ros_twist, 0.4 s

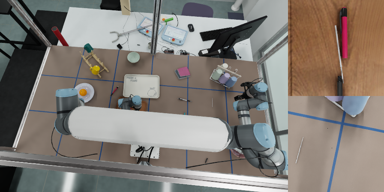R 413 -815 236, 4 -5 -100, 19 -98 5, 87. L 296 96 38, 0 -1 -100, 99 -14 0, 50. Camera -146 8 1650, 35 2 -94, 8 -100 1

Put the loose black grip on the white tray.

right_twist: {linear: {x: 0.000, y: 0.000, z: 0.000}, angular: {x: 0.00, y: 0.00, z: 0.00}}
right_gripper: {position: 0.087}
left_twist: {linear: {x: 0.000, y: 0.000, z: -0.011}, angular: {x: 0.00, y: 0.00, z: 0.00}}
left_gripper: {position: 0.050}
